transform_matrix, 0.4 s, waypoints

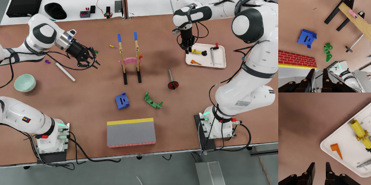R 462 -423 122, -43 -25 -87, 54 -84 -2, 25. L 279 189 291, -30 -65 -69, 68 -66 32, 20. Camera -264 -18 1050, 42 -2 -91, -8 -100 -1
right matrix: 0.721 0.544 -0.430 0.462 0.481 -0.839 -0.254 -0.423 -0.499 -0.024 -0.866 0.122; gripper: 0.025
left matrix: 0.664 0.684 -0.301 0.279 0.378 -0.655 -0.654 0.189 -0.645 0.321 -0.694 0.291; gripper: 0.020

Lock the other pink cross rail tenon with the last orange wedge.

right matrix: 0.493 0.822 -0.285 0.451 0.714 -0.569 -0.408 -0.484 -0.498 -0.002 -0.867 0.062; gripper: 0.026
left matrix: 0.665 0.683 -0.301 0.279 0.377 -0.656 -0.654 0.189 -0.644 0.322 -0.694 0.291
